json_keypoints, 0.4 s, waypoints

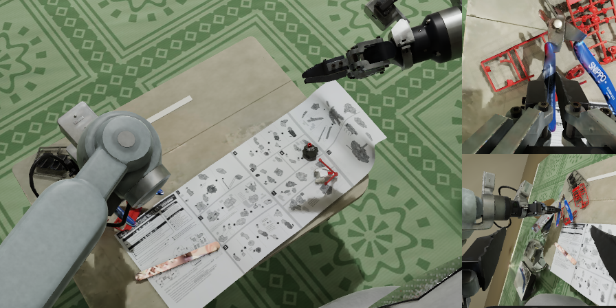R 416 -163 229, 33 91 -26, 32 -37 -87, 77. L 471 155 50, 27 9 -96, 22 -98 -3, 10. Camera 52 183 950, 39 -23 -89, -51 -86 0
{"right": {"points": [376.5, -271.7, 260.3, 400.9, -145.1, 271.0, 431.8, -180.9, 186.6]}, "left": {"points": [438.9, 143.8, 164.7, 474.7, 140.0, 49.3, 468.1, 169.4, 50.2]}}

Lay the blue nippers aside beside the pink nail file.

{"right": {"points": [391.7, -260.9, 250.0, 411.7, -135.7, 275.5, 439.0, -159.0, 186.1]}, "left": {"points": [410.7, 84.9, 193.5, 439.3, 79.4, 76.6, 438.2, 99.4, 77.2]}}
